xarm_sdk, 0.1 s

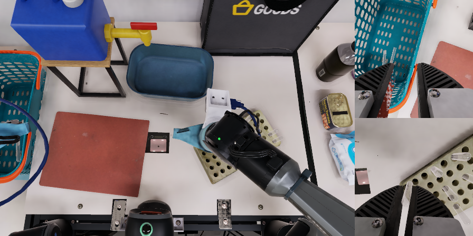R 236 -99 246, 21 3 -98, -9 -99 -5, 9. L 244 373 290, 41 20 -89, 28 -96 -9, 26. Camera 112 -23 849, 28 0 -96, 0 -100 0
right.set_servo_cartesian([235.8, -98.8, 245.7, -177.0, -11.8, -5.8])
right.set_gripper_position(83)
left.set_servo_cartesian([243.9, 373.4, 289.7, -174.1, -26.5, 13.4])
left.set_gripper_position(229)

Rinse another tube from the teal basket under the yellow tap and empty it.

right.set_servo_cartesian([237.2, -103.5, 243.7, -177.7, -12.0, -6.3])
right.set_gripper_position(0)
left.set_servo_cartesian([243.9, 457.4, 256.3, -174.0, -18.6, 12.5])
left.set_gripper_position(239)
